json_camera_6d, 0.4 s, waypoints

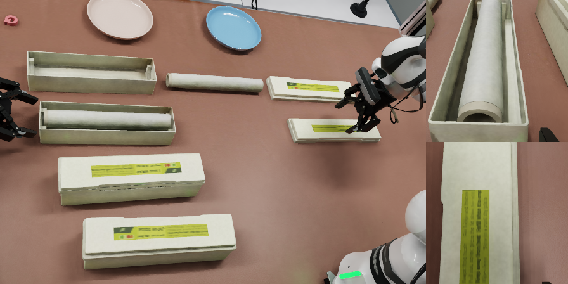R 404 -69 1245, -59 48 65, -20 -86 46, 88. L -412 -56 925, 67 26 70, 19 85 -49, 89. Camera 892, 32 -51 -80
{"right": {"position": [0.404, -0.069, 1.245], "rotation": [-0.784, -0.144, -0.603, -0.199, -0.863, 0.464], "gripper": 0.088}, "left": {"position": [-0.412, -0.056, 0.925], "rotation": [0.723, -0.455, -0.519, 0.185, 0.853, -0.488], "gripper": 0.089}}

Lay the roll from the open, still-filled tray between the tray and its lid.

{"right": {"position": [0.369, -0.089, 1.178], "rotation": [-0.805, -0.142, -0.576, -0.185, -0.863, 0.470], "gripper": 0.089}, "left": {"position": [-0.414, -0.055, 0.931], "rotation": [0.739, -0.434, -0.515, 0.175, 0.862, -0.476], "gripper": 0.089}}
